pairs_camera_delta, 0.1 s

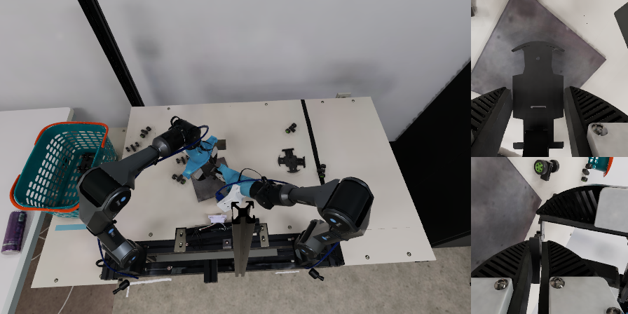R -69 57 926, -67 -21 71, -49 -60 -64, 7. L -99 42 944, 15 45 88, 55 -78 30, 49. Camera 1061, -1 -50 -86

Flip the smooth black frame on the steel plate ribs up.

R: position x=+1 y=+0 z=+1 rotation rx=+0.1 ry=+0.4 rz=-0.3 grip=-7 | L: grip=+39
